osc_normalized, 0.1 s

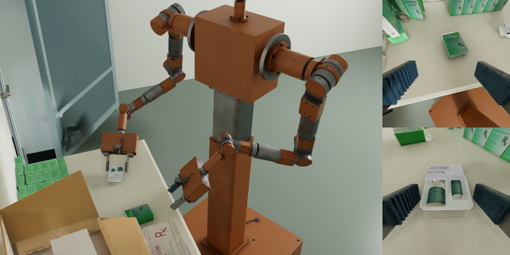R 322 -381 26, 64 52 -57, 64 -77 1, 77. L 357 8 121, 56 -43 -71, -62 -78 -1, 82. Base. Camera 1231 913 1303, -60 -56 -56, -68 73 0

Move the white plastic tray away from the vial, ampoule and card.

[0.000, 0.000, 0.000, 0.000, 0.000, 0.000, -0.64, 0.000, 0.000, 0.000, 0.000, 0.000, 0.000, -0.85, 0.000, 0.000, 0.000]
